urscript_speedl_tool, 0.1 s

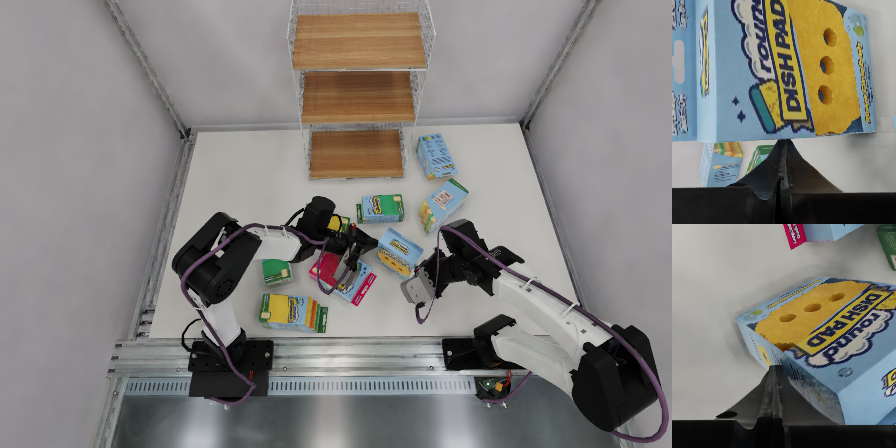R 168 853 346, -62 77 16, -47 -52 71, 0. L 68 848 413, 93 34 -14, -37 85 -37, 0. Camera 939, -3 87 49, 100 4 0

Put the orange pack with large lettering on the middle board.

speedl(in_tool([-0.016, -0.030, -0.047, -0.06, 0.03, 0.08]), a=5) # right
rq_move(255) # right
speedl(in_tool([-0.010, 0.000, -0.052, -0.01, 0.06, -0.08]), a=5) # left
rq_move(255) # left
